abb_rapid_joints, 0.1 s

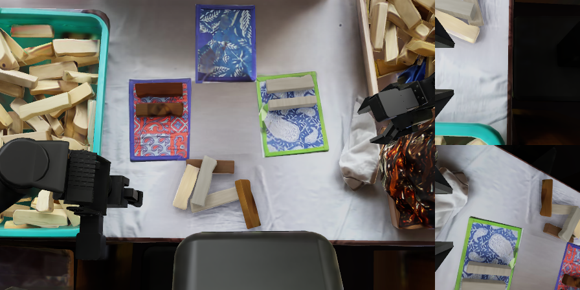R joints -26 -63 42 -99 0 2 79, 374 -276 194, -15 41 -90, 94 34 -1, 55. L joints -32 72 -65 -121 -43 -40 -58, 224 225 143, -9 -18 -98, 1 98 -18, 49. Camera 146 33 1171, 19 0 -98, 0 -100 0
T_ROB_R: MoveAbsJ [-26.2,-62.6,41.7,-99.2,0.1,2.4,79.3], vmax, fine, tool0;
T_ROB_R: g_MoveTo 55.0;
T_ROB_L: MoveAbsJ [-31.8,71.7,-65.5,-121.0,-42.9,-40.0,-58.3], vmax, fine, tool0;
T_ROB_L: g_MoveTo 49.4;

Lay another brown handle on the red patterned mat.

T_ROB_R: g_MoveTo 55.4;
T_ROB_L: MoveAbsJ [-23.7,63.3,-61.7,-123.7,-45.6,-30.0,-62.5], vmax, fine, tool0;
T_ROB_L: g_MoveTo 50.8;
